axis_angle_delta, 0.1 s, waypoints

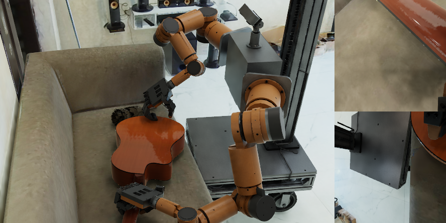R 338 -68 132, -49 4 -87, -70 57 42, 75, tips -94 -68 154, -120 -139 137, -97 -160 136, -37 -90 42, -19 -109 34. L 522 489 27, 11 14 -98, 98 -16 8, 36, tips -99 83 139, -120 142 142, -82 144 143, -38 90 38, -18 109 35. Camera 501 1559 1279, -9 -82 -56, -99 11 0

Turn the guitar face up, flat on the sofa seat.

right position: -0.2 -0.3 -0.6; rotation: -0.61 0.11 0.78 0.9; gripper: 7.5; thumb: 0.0 0.0 0.0; index: 0.0 0.1 -0.4; middle: -0.1 0.1 -0.5; ring: 0.0 0.0 0.1; little: 0.0 0.0 0.0
left position: 0.0 0.0 0.0; rotation: -0.32 -0.85 -0.41 0.1; gripper: 5.4; thumb: 0.1 -0.3 0.4; index: 0.1 0.0 0.2; middle: -0.4 0.6 0.4; ring: 0.0 0.0 0.0; little: 0.0 0.0 -0.1
